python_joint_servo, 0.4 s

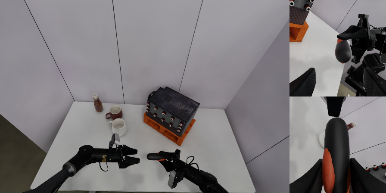R joints 26 56 -19 -62 -35 -13, 201 -76 194, 50 84 -21, 51 -9 85, 31. L joints -18 67 -35 90 -60 -99, 188 45 214, 13 -96 -23, -80 -24 56, 61. Camera -66 8 901, 68 2 -74, 6 -100 3
right.servo_j([0.451, 0.984, -0.339, -1.076, -0.608, -0.236])
right.gripper.move(0.031)
left.servo_j([-0.321, 1.174, -0.602, 1.567, -1.041, -1.723])
left.gripper.move(0.061)

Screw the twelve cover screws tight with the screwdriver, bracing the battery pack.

right.servo_j([0.448, 0.983, -0.335, -1.076, -0.625, -0.224])
right.gripper.move(0.000)
